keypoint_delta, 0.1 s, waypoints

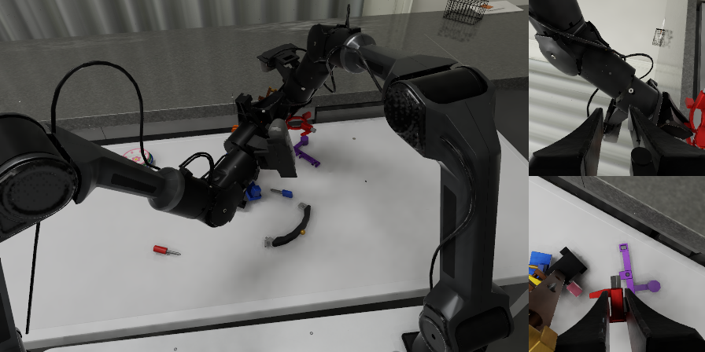R 31 451 666, -27 90 34, 78 0 63, 11. L 14 347 536, 56 -21 80, 24 97 8, 24. Camera 582, -3 70 72, 100 4 0

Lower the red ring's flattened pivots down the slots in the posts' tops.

R494504492512502504495501490 L497520498499525500501515507
